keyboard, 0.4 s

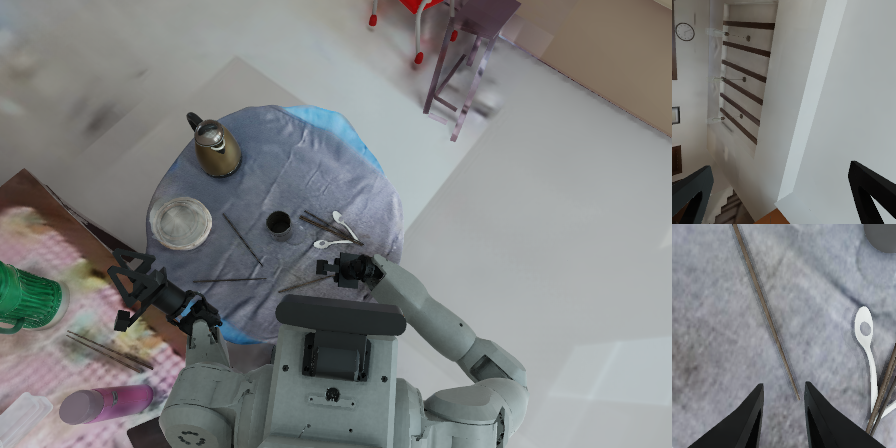R 20 1283 303, -44 89 14, 6 -13 99, 27. L -409 784 203, -62 -66 43, 39 -73 -56, 89. Camera 1403, 2 94 34, 100 -2 0

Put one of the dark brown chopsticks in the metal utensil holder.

R> a38 f25 s6 k5 q14 l6
